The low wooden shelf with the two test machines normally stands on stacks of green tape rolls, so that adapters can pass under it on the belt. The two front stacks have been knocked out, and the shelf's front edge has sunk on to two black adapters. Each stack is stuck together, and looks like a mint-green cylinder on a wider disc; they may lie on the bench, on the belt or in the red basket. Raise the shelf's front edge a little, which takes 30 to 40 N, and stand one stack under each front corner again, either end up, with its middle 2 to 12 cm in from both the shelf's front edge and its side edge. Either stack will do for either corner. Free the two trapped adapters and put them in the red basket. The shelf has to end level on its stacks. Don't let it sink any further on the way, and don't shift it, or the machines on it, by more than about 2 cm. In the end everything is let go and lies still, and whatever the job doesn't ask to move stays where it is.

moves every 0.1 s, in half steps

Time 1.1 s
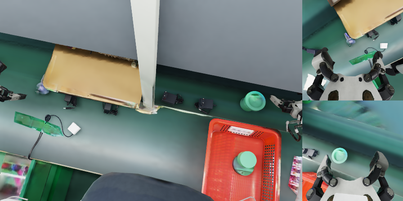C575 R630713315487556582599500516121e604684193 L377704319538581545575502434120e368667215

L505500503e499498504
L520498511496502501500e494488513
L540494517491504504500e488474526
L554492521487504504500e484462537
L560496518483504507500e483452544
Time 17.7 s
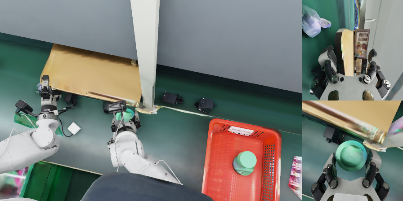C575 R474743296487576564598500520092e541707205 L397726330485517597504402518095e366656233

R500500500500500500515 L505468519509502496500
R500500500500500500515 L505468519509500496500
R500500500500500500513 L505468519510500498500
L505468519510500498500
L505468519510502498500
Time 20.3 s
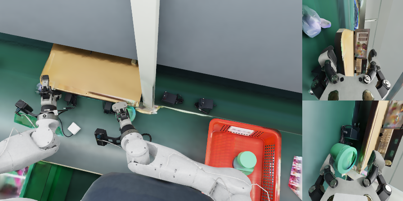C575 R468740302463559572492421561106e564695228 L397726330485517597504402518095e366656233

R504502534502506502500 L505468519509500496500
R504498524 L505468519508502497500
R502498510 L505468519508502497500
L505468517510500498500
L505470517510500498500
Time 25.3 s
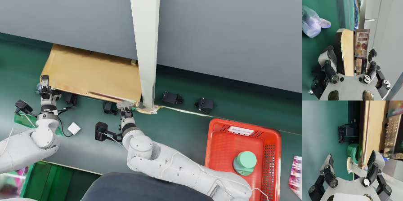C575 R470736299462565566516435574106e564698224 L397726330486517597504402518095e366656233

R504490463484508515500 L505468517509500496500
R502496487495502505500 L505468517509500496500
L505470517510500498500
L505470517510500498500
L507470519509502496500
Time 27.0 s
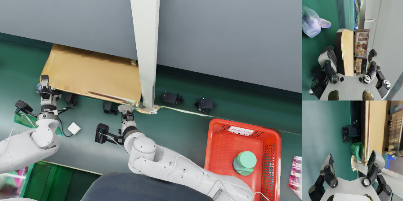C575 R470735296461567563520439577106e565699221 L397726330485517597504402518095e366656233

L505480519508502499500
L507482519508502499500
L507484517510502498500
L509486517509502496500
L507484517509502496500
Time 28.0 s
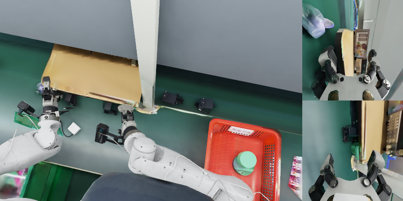C575 R470735296461567563520439577106e565699221 L397729330485514598503401515094e368660233

L505514495e506520489
L503520491e506522487
L500500500
L500500500500500500500
hold
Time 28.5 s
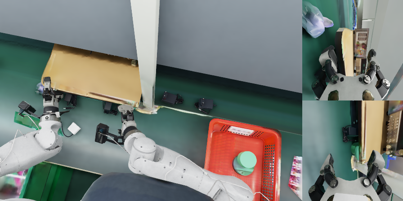C575 R470735296461567563520439577106e565699221 L397729331486512598503401513092e368662232

L498490502
L498490502
L498490502
L496492503
L496492503
L496496501
L496502499
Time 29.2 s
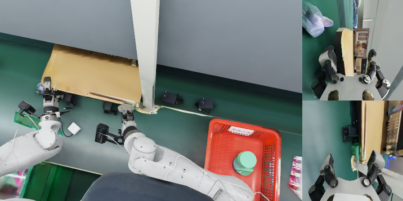C575 R470735296461567563520439577106e565699221 L398729331487513598503401513093e368662232

L496502499
L496506499
L495510497
L495510497
L495508497
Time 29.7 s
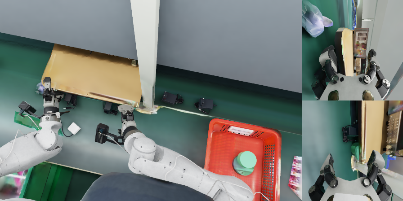C575 R470735296460567563520439577106e565699221 L398729330487511598503401512092e369663232

L495508497
L495508497
L495508497
L495508497
L495508497
L495508497
L495508497
L495508497
L495508497
L495508497
L495508497
L495508497
L495512495
L495516493
L494520491
L494522489
L494522489
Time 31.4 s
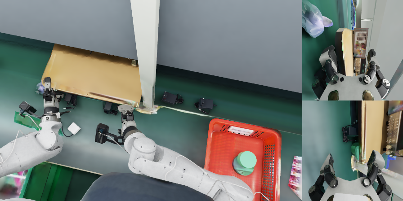C575 R470735296460567563520439577106e565699221 L398730331487510599502401510091e369664232

L494522489
L496522489494498501500
L496520489494498501500
L496520489494500503500
L496520489494500503500
L496520489494500501514
L498516490
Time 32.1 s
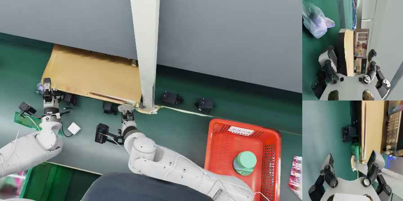C575 R470735296460567563520439577106e565699221 L397731330486510599503401511094e369664231

L499510494496500501495
L499506496498500500488
L500504498500500500491
hold
hold
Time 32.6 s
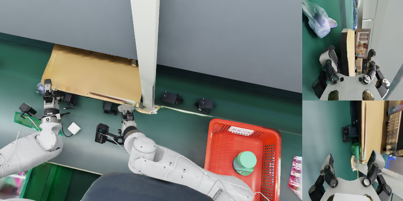C575 R470735296460567563520439577106e566699220 L397732329486512598503401512090e369664231

hold
hold
R524494488494508511482 L495496474
R551490477488516523482 L489492449
R591484461478528538488 L489494437495504507465
R613478451471534552500 L493494440494510513465
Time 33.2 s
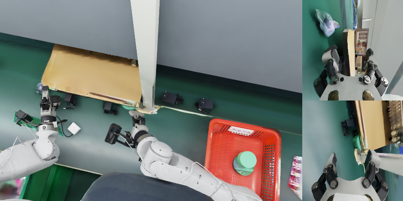C575 R482732289455565561542455579089e577699210 L395730320488512599506401513070e366659229

R629476449470534550500 L504494457489520530476
R634474452475534543500 L511496470485528543494
R635472458481526532500 L515494479484534548500
R638472463486520523500 L515496479484534548500
R641468471490516514500 L515498481485536551500
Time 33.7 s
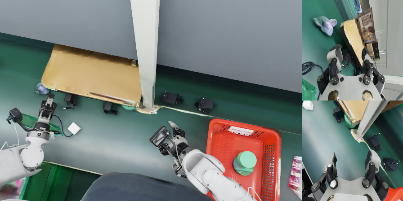C575 R514725278447560560569489572089e603685185 L399730313508524597548414517056e362646229

R641468471493512507500e584384424 L518502485483538554500
R639470471495512505500e578358435 L521508490482542560500
R639472471495512505500 L526510495481548566500
R643482470492516501500 L526512499480548571500
R645492468489518498500 L527508505480548571500
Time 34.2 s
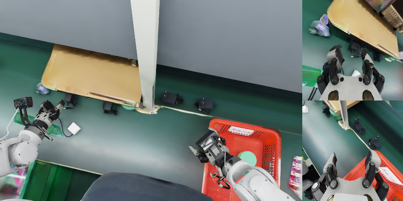C575 R547717272450559563578499563089e620645174 L405735309523552582591460500056e361634230

R644512464487526494500 L529506505481548566500
R648528463486534492500 L528504507483546562500
R642538463486544492500 L521502506488532547500
R640544463488550490500 L516496509495522529500
R626546453491556494500 L511496506498512513500
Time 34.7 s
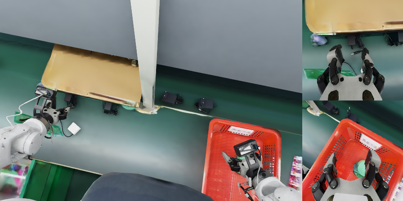C575 R579723264473567569594501535089e618616179 L409738309520572567596498473056e361631230

R616548445493560497500 L505494507
R581538451496548499500 L503496506
R553526464498534498500 L503496506
R522510486500516500500 L503496504
R503504495 L503496506
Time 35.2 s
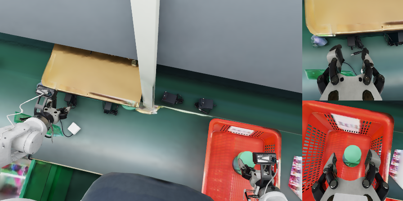C575 R598731254501570572600499500089e618616177 L410737310520572567596500472056e361631230

L503496504
hold
hold
hold
hold
R502514502500508500500 L502510502500498500536
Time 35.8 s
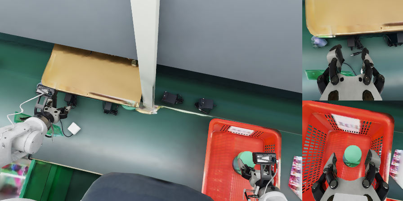C575 R598732254501569572600499499089e618618177 L410737310520571567596500472061e362632230

R503530504500516500500 L507518503500498500536
R500540502500518502500 L512532508502498500524
R500542502500518502500 L508538513504496499506
R502540502500516500500 L507538519504494497500
R501536504498512500500 L504536520
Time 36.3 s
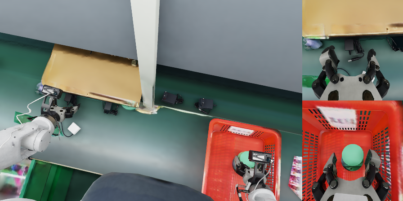C575 R598740255512569571599500484089e620631175 L412744313518570569597500475091e362642231

R503530504498506500500 L504526522
R503526506 L504518524
R504516501500502500462 L503508516502500500460
R504506499500502500462 L501504506502500500460
R502502498500500500473 L500502500500500500460
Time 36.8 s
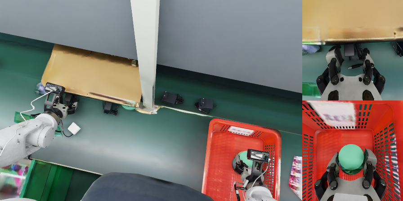C575 R599744256513569571598499482071e621636174 L413747317518569570597500475054e363647232

R498504498500500500481 L500502498500500500460
R498504498498500500481 L500502498500500500461
R500504498498500502481 L500502498500500500475
R499504496 L502504498500500500480
R497502496 L500502498500500500480
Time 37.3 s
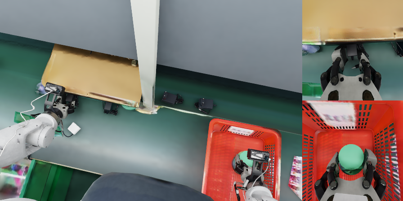C575 R599744256513569571598500482071e621635174 L413747317518569570597500475030e363646232

R497502496 L500502498500500500480
R492476501498490500490 L496502476
R485450507500480500490 L492500455498502500490
R477416529504466497490 L487498441
R467400541504454497490 L487496439498504500490
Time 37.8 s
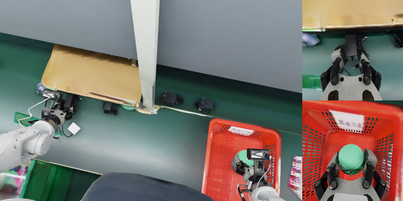C575 R593734257499570571600502500071e620625176 L411747309519569570597500474030e362641231

R451386555504442497490 L493488438500510500490
R438382564503436495490 L497480440500514500490
R411404569505446495490 L513456445498528500490
R390432568506458497490 L526434451498540500490
R362464559504470501490 L544430462500544502490
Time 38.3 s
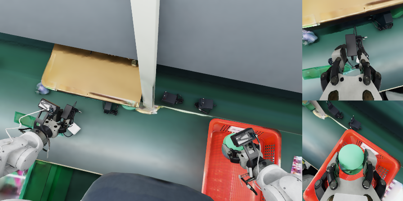C575 R575715269470571564591500542071e617614177 L414738296532569564590499456030e362626229

R357482554506478501490 L559436465500544502490
R350496545505486505490 L583448473500542500490
R354500546505494507490 L594456481502538500490
R345524544505508507490e402766544 L605462485502538498490
R334538538507516507490e392698568 L607466487502538498490
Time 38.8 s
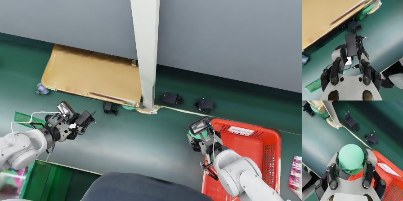C575 R539720280468571563588498547071e610676177 L436727288554571546565500424030e363619229

R366566510503514508490 L586470493504528497490
R408588498501514504490 L564476497503520495490
R448594493498508502490 L533486500502510498490
R467590488 L513490504
R493570495 L503494504
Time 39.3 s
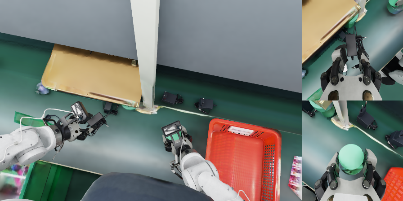C575 R522740280471569566591500540071e595694181 L446724286560570539556499417030e362623230

R499554496 L503496504
R502524502 L503496504
R502508502 L503496504
L503496504
hold
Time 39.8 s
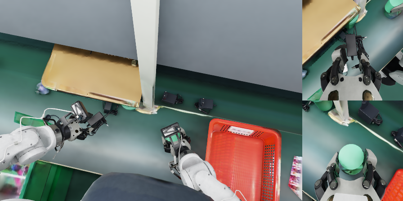C575 R522745279471570566591500540071e594695180 L446723287560569540556500417030e362623230

hold
hold
hold
R502500502502500500514
R502500502502500500514
R500500500500500500512
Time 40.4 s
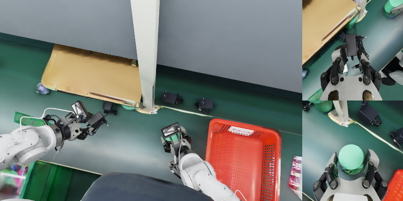C575 R522745280471569566592500540083e594695180 L446723287560569540556500417030e362623230

hold
hold
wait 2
R504470497
R507440493
R520408500 L527496493500508500490
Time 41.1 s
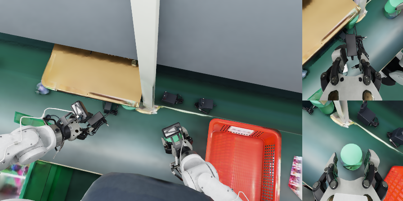C575 R523738278471570565591500540084e597692180 L447723287560570539555500417030e362625230

R534396506504498501500 L556492486500516500490
R570404530511492504500 L596484479502526498490
R602418547515488503500 L617480475502530498490
R634438557514494501500 L631474472501532496490
R640452554513498502500 L631472471501532496490
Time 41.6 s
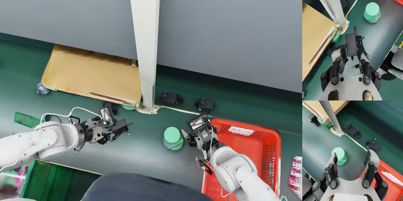C575 R539719285462563568588502548084e609678178 L468721281566571525536499407030e363643232

R649470551510506500500 L630474467502532498490
R650480546508510499500 L629476461502530498490
R650492542504512499500 L631480448501530496490
R650494542504514499500e511470492 L630484440501530496490
R652494542504516499500e504488497 L628486432500526498490e605600540
